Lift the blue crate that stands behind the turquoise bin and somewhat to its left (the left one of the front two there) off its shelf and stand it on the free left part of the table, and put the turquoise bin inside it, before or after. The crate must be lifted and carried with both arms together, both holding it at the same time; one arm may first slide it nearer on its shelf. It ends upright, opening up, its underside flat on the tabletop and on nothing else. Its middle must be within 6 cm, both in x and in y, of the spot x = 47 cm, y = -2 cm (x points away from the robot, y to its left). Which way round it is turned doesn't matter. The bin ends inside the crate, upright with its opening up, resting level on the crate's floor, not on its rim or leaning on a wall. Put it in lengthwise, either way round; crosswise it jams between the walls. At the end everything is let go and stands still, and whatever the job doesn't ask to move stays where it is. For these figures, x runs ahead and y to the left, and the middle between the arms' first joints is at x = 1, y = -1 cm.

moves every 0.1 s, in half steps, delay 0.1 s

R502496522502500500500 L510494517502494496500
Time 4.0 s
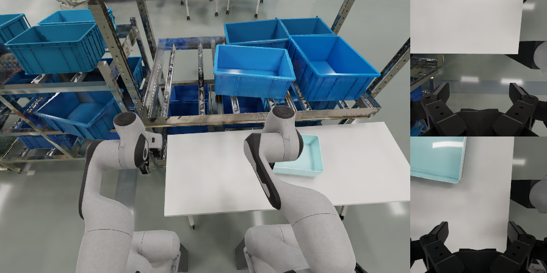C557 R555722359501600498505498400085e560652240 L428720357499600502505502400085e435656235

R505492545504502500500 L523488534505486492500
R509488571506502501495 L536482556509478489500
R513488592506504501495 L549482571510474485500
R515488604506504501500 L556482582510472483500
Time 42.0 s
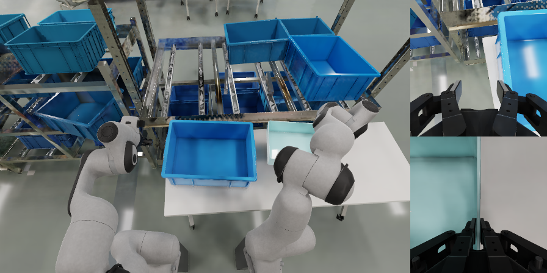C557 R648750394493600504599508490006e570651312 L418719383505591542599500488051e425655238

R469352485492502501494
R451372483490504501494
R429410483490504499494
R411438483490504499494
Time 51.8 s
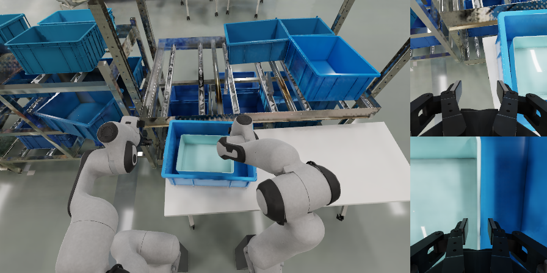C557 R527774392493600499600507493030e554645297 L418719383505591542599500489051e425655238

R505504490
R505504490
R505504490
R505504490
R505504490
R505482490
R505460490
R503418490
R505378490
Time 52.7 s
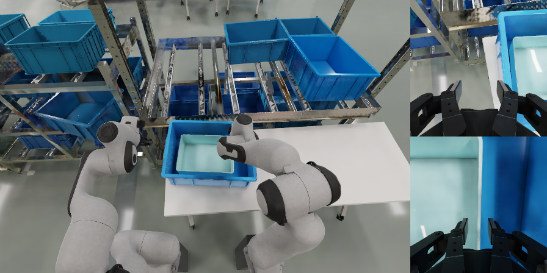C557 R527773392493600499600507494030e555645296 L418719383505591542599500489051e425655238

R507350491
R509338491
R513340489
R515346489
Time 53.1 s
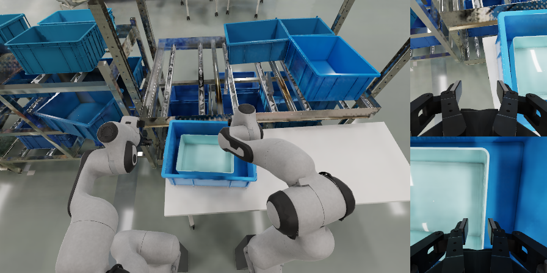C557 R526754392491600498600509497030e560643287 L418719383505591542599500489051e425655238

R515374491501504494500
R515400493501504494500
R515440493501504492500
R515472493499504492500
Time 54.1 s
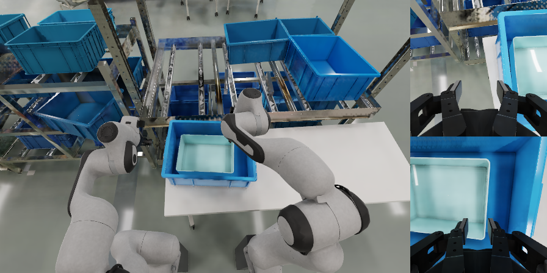C557 R526733391489599499599511497030e565643279 L418719383505591542599500489051e425655238

R515496493499504492500
R515496493499504492500
R515496493499504492500
R515496493499504492500
R515496493499504492500
R513494495501504492500
R510494497501502494500
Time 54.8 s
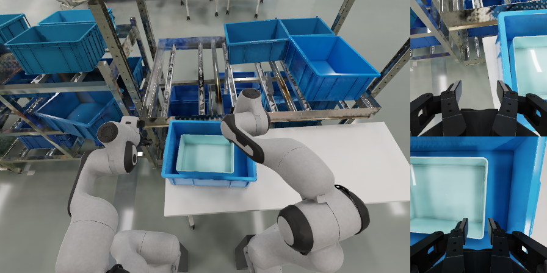C557 R527733391491600499600509496030e565643279 L418719383505591542599500489051e425655238

R506494497
R506494499
R506494499
R506494499
R504494498
R504494498
R504494498
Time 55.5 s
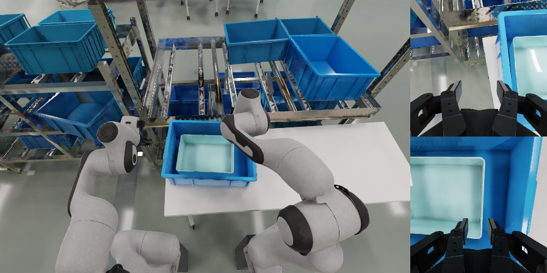C557 R527733391493600499600507496030e564643279 L418719383505591542599500489051e425655238

R502494498
R502496498
hold
hold
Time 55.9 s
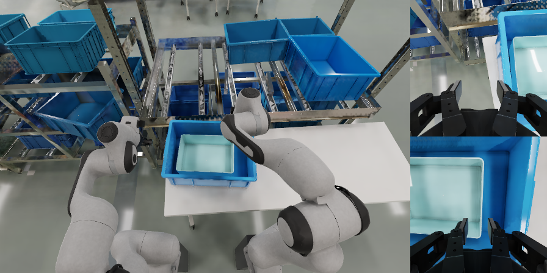C557 R528732391493600499600507496030e565643279 L418719383505591542599500489051e425655238

hold
hold
hold
hold
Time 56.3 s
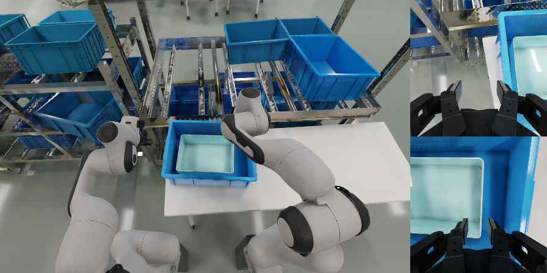C557 R528732391493600499600507496030e565643278 L418719383505591542599500489051e425655238

hold
hold
hold
hold
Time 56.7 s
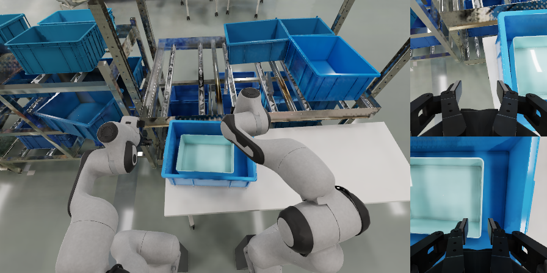C557 R528732391493600499600507496030e565643278 L418719383505591542599500489051e425655238

hold
hold
hold
hold
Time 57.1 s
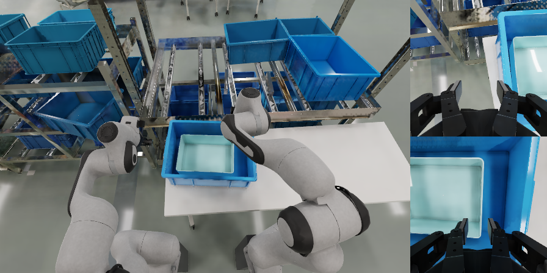C557 R528732391493600499600507496030e565643278 L418719383505591542599500489051e425655238

done
